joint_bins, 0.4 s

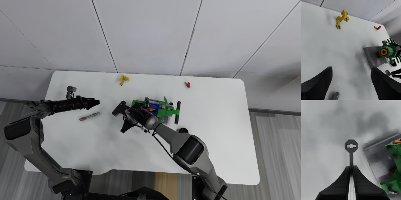R joints 52 124 -97 0 56 -6, 296 70 85, 10 18 -98, 84 -54 -2, 6. L joints 26 121 -60 -74 67 93, 393 278 89, 39 -79 -48, -41 -61 68, 70. Camera 58 -45 958, 38 3 -92, 5 -100 -1

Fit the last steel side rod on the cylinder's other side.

117 102 158 126 121 132 0 128 128 128 128 128 128 180
